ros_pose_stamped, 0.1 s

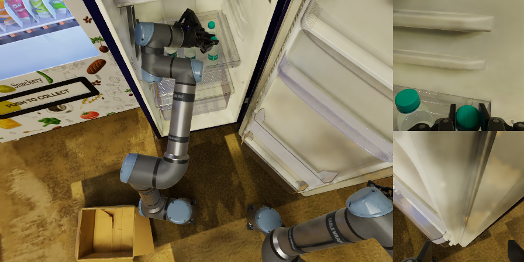R 142 -443 726, 49 -1 -87, -1 -100 0, 88. L 674 100 675, 39 -75 -54, -87 -48 4, 30. Camera 31 78 1490, 30 7 -95, 9 -100 -5
right_pose: {position: {x: 0.1424, y: -0.4429, z: 0.7261}, orientation: {x: 0.967, y: -0.007, z: 0.254, w: 0.003}}
right_gripper: {position: 0.0875}
left_pose: {position: {x: 0.6737, y: 0.1004, z: 0.6751}, orientation: {x: 0.761, y: -0.437, z: 0.404, w: 0.259}}
left_gripper: {position: 0.0300}

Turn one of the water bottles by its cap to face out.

left_pose: {position: {x: 0.6728, y: 0.1004, z: 0.6811}, orientation: {x: 0.760, y: -0.437, z: 0.405, w: 0.259}}
left_gripper: {position: 0.0182}
